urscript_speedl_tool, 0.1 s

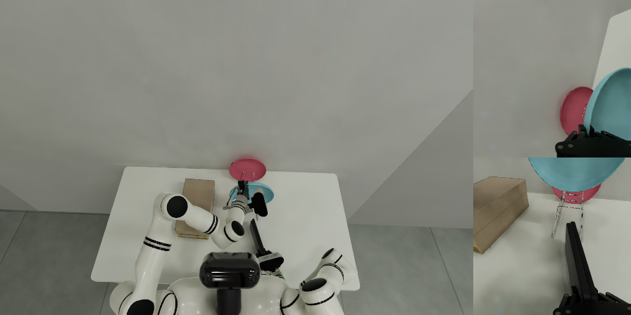R 138 1238 339, -20 66 72, 96 -1 27, 20. L 57 982 546, 18 52 83, 28 78 -56, 4. Camera 1300, 2 82 57, 100 -2 0

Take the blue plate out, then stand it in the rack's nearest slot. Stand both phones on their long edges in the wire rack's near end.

speedl(in_tool([0.000, 0.000, 0.000, 0.00, 0.00, 0.00]), a=5) # right
rq_move(255) # right
speedl(in_tool([0.003, -0.004, 0.003, 0.00, 0.00, 0.00]), a=5) # left
rq_move(255) # left
